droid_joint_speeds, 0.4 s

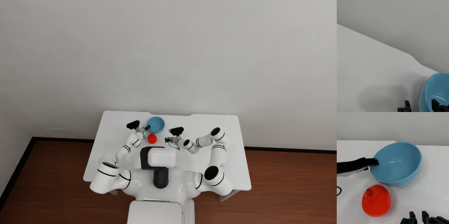R joints 67 92 -3 83 -3 -29 -49, 407 -2 89, 49 46 -74, 38 -88 -30, 17. L joints -29 -116 114 62 1 -35 -71, 516 174 69, 70 -7 -71, 25 -91 33, 42. Camera -197 -49 1344, 56 3 -83, 3 -100 -2

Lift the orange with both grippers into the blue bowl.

[0.02, 0.04, 0.00, -0.03, 0.02, -0.01, 0.00, 0.73, 0.43, 0.31, 0.22, 0.84, -0.23, -0.27, 0.22, 0.59]
